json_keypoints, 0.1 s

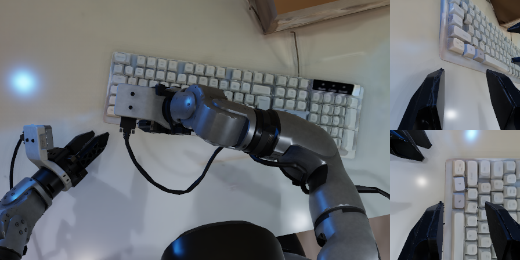R 297 78 71, 24 51 -83, 95 -30 9, 39. L 274 167 37, 59 -70 -41, -27 -65 71, 40. Camera 107 27 953, 16 -3 -99, -18 -98 0
{"right": {"points": [268.5, 16.8, 170.3, 269.3, 86.9, 68.6, 325.4, 69.0, 73.9]}, "left": {"points": [203.6, 250.2, 85.8, 266.1, 147.2, 58.0, 282.4, 185.9, 15.4]}}

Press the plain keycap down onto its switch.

{"right": {"points": [268.6, 16.2, 169.4, 269.0, 86.4, 67.6, 325.9, 68.1, 72.9]}, "left": {"points": [205.6, 253.3, 96.7, 269.1, 149.9, 72.6, 286.9, 188.0, 30.2]}}
